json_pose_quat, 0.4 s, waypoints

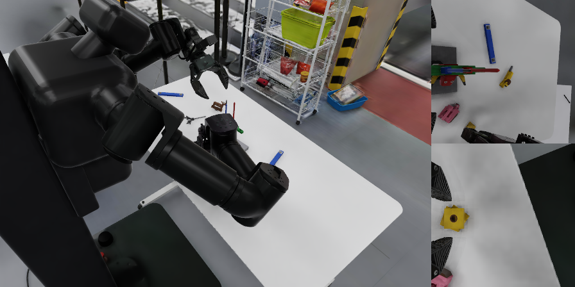R 295 -104 29, 1 0 -100, 32 95 0, 46. L 454 78 232, 8 -70 -71, -99 -11 0, 94. Camera -163 -689 924, 45 57 -69, 79 -61 1
{"right": {"position": [0.295, -0.104, 0.029], "rotation": [0.006, 0.162, 0.987, -0.001], "gripper": 0.046}, "left": {"position": [0.454, 0.078, 0.232], "rotation": [0.256, 0.688, -0.616, 0.284], "gripper": 0.094}}

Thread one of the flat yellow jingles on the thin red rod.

{"right": {"position": [0.293, -0.104, 0.019], "rotation": [0.003, 0.161, 0.987, -0.001], "gripper": 0.042}, "left": {"gripper": 0.093}}
